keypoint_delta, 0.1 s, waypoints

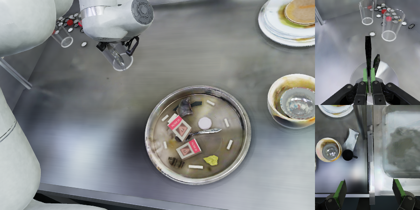R 417 337 260, 8 90 43, 98 0 -18, 88. L -371 567 748, -65 55 52, 59 -7 81, 7. Camera 721, -23 78 58, 96 28 0

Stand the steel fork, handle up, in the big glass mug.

R500500500 L505506508500502497507501508
